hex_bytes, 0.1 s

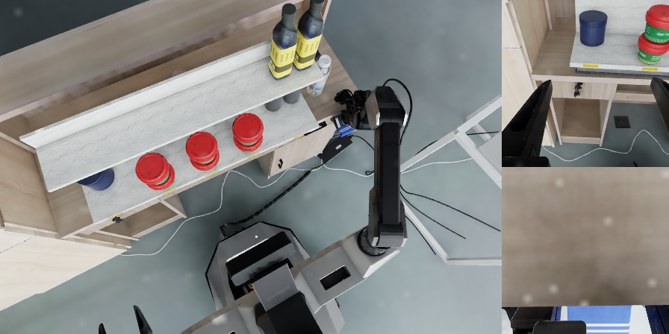R 349 1179 563, -22 85 47, 90 0 43, 50. L -295 802 -124, -46 16 88, 88 -5 47, 79. Camera 1117, 0 96 29, 100 0 0

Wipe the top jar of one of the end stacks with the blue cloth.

76F7707037FF7E2833B1F85684282A7AE7EC7744AB
